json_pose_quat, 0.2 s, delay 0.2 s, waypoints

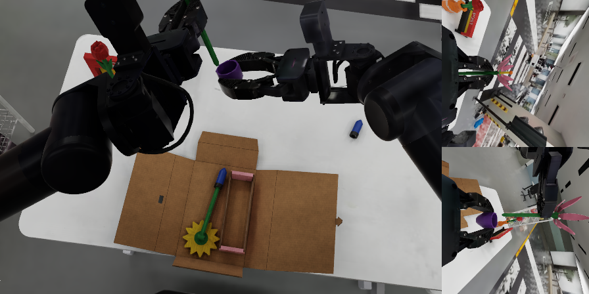R 537 58 304, 14 90 -41, 95 -24 -21, 43. L 564 130 445, 95 -9 -30, 4 -92 40, 10. Camera 141 28 926, 37 4 -93, 12 -99 0
{"right": {"position": [0.537, 0.058, 0.304], "rotation": [0.399, -0.698, -0.467, -0.368], "gripper": 0.043}, "left": {"position": [0.564, 0.130, 0.445], "rotation": [0.154, 0.795, 0.137, 0.571], "gripper": 0.010}}

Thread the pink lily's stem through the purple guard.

{"right": {"rotation": [0.400, -0.696, -0.469, -0.369], "gripper": 0.000}, "left": {"position": [0.571, 0.122, 0.447], "rotation": [0.158, 0.793, 0.122, 0.575], "gripper": 0.000}}
